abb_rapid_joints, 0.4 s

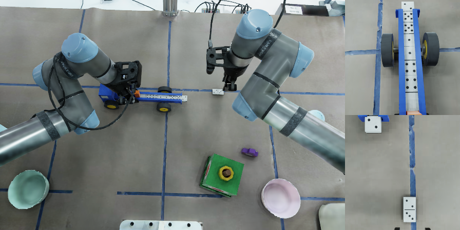R joints 46 -50 76 -82 120 -35, 595 -220 69, 0 0 -100, 100 -2 0, 35. L joints -41 -131 -68 -132 -126 20, 549 115 42, 0 -35 -94, -100 1 -1, 33. Camera 195 -22 807, 35 0 -94, 2 -100 1
T_ROB_R: MoveAbsJ [45.9,-49.8,76.2,-82.0,120.2,-35.3], vmax, fine, tool0;
T_ROB_R: g_MoveTo 35.1;
T_ROB_L: MoveAbsJ [-40.9,-131.4,-67.8,-131.6,-125.7,19.6], vmax, fine, tool0;
T_ROB_L: g_MoveTo 33.3;

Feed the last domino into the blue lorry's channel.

T_ROB_R: MoveAbsJ [44.8,-49.4,72.8,-78.4,119.5,-34.2], vmax, fine, tool0;
T_ROB_R: g_MoveTo 36.5;
T_ROB_L: g_MoveTo 0.0;
